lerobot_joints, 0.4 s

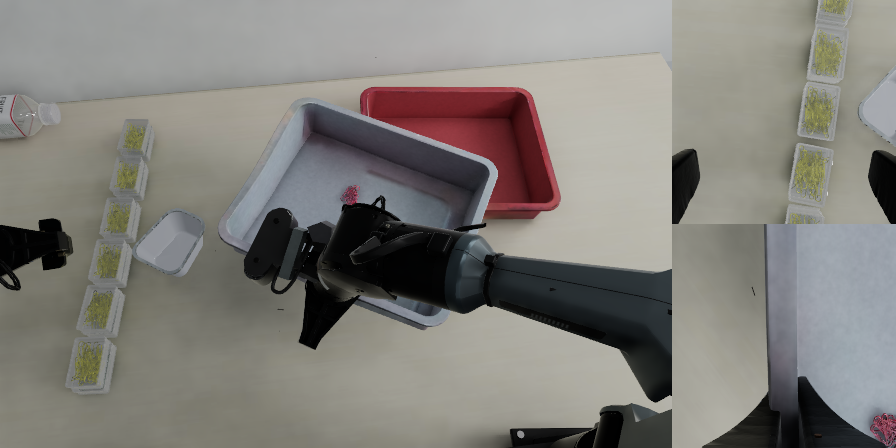R joints 56 96 -66 -12 51 2, 235 -25 147, 28 11 -95, 84 -50 19, 6. L joints 15 76 -47 -3 40 7, 302 341 181, 45 3 -89, 7 -100 1, 99. Camera -3 -4 721, 49 -6 -87, -11 -99 1
{"right_j1.pos": 55.5, "right_j2.pos": 96.3, "right_j3.pos": -65.5, "right_j4.pos": -12.2, "right_j5.pos": 51.0, "right_j6.pos": 1.7, "right_grip.pos": 6, "left_j1.pos": 14.8, "left_j2.pos": 75.5, "left_j3.pos": -46.9, "left_j4.pos": -3.5, "left_j5.pos": 40.2, "left_j6.pos": 6.9, "left_grip.pos": 99}

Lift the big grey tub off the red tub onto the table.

{"right_j1.pos": 68.1, "right_j2.pos": 98.1, "right_j3.pos": -66.4, "right_j4.pos": -14.6, "right_j5.pos": 52.5, "right_j6.pos": 9.9, "right_grip.pos": 0, "left_j1.pos": 14.8, "left_j2.pos": 75.5, "left_j3.pos": -46.9, "left_j4.pos": -3.5, "left_j5.pos": 40.2, "left_j6.pos": 6.9, "left_grip.pos": 100}
